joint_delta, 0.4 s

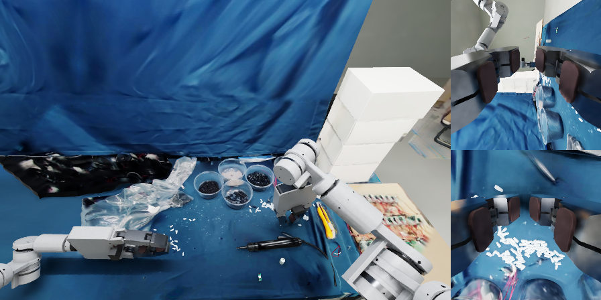R joints 136 -93 43 71 25 -109 30, 505 -288 11, 3 -11 -99, -25 96 -12, 26. L joints -87 -61 113 -57 54 -88 41, 345 178 148, 1 -100 -1, 0 1 -100, 36. Torso joints 362. Base. Camera 58 1 864, 72 -1 -70, 0 -100 2

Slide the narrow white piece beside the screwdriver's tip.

R498500499500499502500501 L500500500500500500500499 B500500500
